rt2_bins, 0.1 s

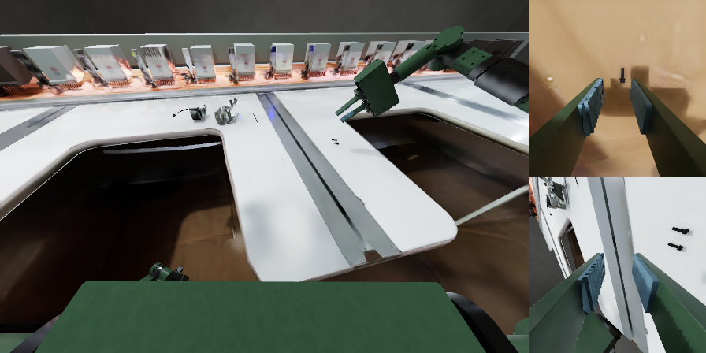R 676 -284 899, 3 68 -73, -3 -73 -68, 30. L 304 499 55, 0 0 -100, -24 -97 0, 31. Base. Head 0 46. Camera 138 -1 1134, 69 0 -72, 0 -100 0

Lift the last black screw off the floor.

0 128 128 128 128 128 128 166 126 128 125 128 128 129 165 128 128 128 128 128
